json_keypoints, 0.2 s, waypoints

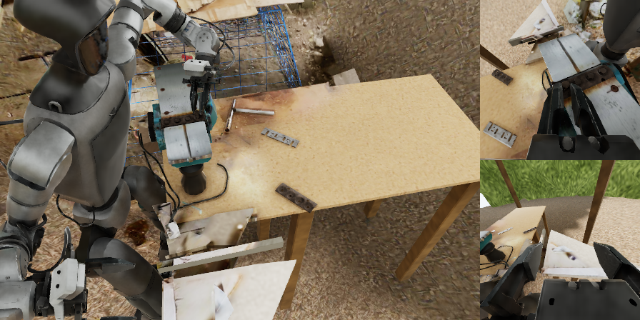R 168 -285 226, 90 36 -25, 36 -93 -5, 80. L 150 202 166, 2 -82 -57, -100 0 -3, 12. Camera 394 -490 849, -12 62 -77, 98 18 -1
{"right": {"points": [59.7, -327.7, 256.2, 149.9, -238.3, 228.7, 185.4, -331.4, 223.6]}, "left": {"points": [148.3, 300.8, 233.8, 134.5, 201.9, 165.5, 166.2, 201.9, 166.5]}}

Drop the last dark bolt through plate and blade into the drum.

{"right": {"points": [59.6, -327.6, 256.4, 149.7, -238.1, 228.8, 185.4, -331.2, 223.8]}, "left": {"points": [150.4, 301.0, 236.1, 143.0, 202.4, 167.3, 163.1, 202.6, 167.8]}}
